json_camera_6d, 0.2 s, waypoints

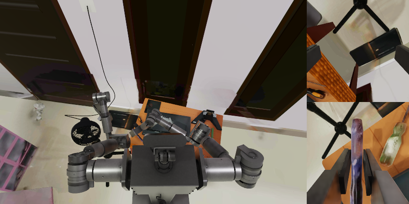R -138 234 1435, -40 36 84, 73 -42 53, 13. L -359 137 1423, 4 55 84, -73 -56 39, 80. Camera 1380, -2 -54 -84
{"right": {"position": [-0.138, 0.234, 1.435], "rotation": [-0.549, -0.830, 0.096, 0.734, -0.424, 0.531], "gripper": 0.013}, "left": {"position": [-0.359, 0.137, 1.423], "rotation": [-0.680, 0.626, -0.381, -0.732, -0.555, 0.395], "gripper": 0.080}}

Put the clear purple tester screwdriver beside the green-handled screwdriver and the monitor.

{"right": {"position": [-0.141, 0.242, 1.443], "rotation": [-0.541, -0.834, 0.104, 0.735, -0.410, 0.539], "gripper": 0.006}, "left": {"position": [-0.359, 0.137, 1.423], "rotation": [-0.681, 0.626, -0.381, -0.732, -0.555, 0.395], "gripper": 0.080}}
